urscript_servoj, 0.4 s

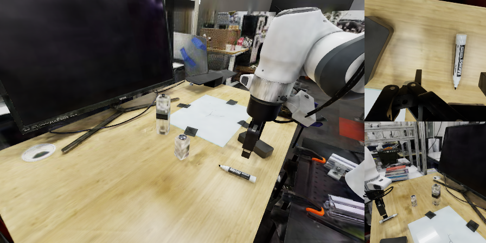R joints 14 -9 11 -163 1 155 19, 339 148 88, 2 -1 -100, -6 100 -1, 78. Camera 281 606 416, 46 -72 -52, -82 -57 5
servoj([0.2507, -0.1549, 0.1834, -2.8372, 0.0126, 2.7117, 0.3365])
rq_move(29)

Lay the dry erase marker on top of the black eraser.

servoj([0.2697, -0.0751, 0.2040, -2.7789, 0.0232, 2.7190, 0.3274])
rq_move(30)
